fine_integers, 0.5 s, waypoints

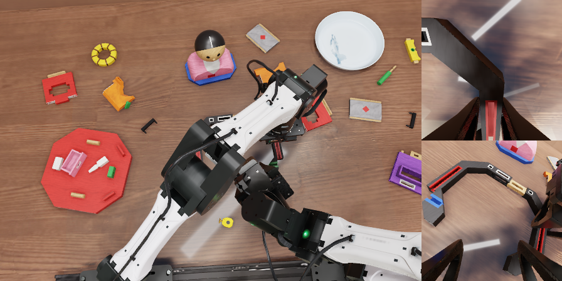R 218 -39 56, 77 24 -59, 48 -83 29, 59. L 318 -109 14, -2 -2 -100, 8 -100 2, 24. Camera 30 52 850, 33 0 -94, -6 -100 -2
21771,-3859,5575,26270,9147,14034,5913,31798,-10871,1396,31217,1218,-371,2356

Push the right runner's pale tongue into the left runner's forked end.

21841,-3818,5604,26355,9170,13984,5964,31436,-6644,1596,31520,1287,-344,2319
